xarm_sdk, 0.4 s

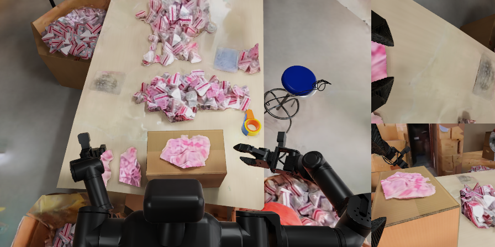R 369 -242 402, 31 83 -47, -17 -44 -88, 94. L 476 450 140, 60 15 -79, 24 -97 -1, 53. Camera -37 -33 1547, 43 0 -90, 2 -100 1
right.set_servo_cartesian([369.2, -242.0, 401.6, -117.9, 0.0, -20.8])
right.set_gripper_position(847)
left.set_servo_cartesian([475.8, 449.6, 140.3, -179.3, -38.1, 13.4])
left.set_gripper_position(475)

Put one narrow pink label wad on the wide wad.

right.set_servo_cartesian([369.2, -241.9, 401.8, -117.9, 0.0, -20.9])
right.set_gripper_position(848)
left.set_servo_cartesian([511.5, 448.6, 74.3, -179.8, -36.0, 17.6])
left.set_gripper_position(358)
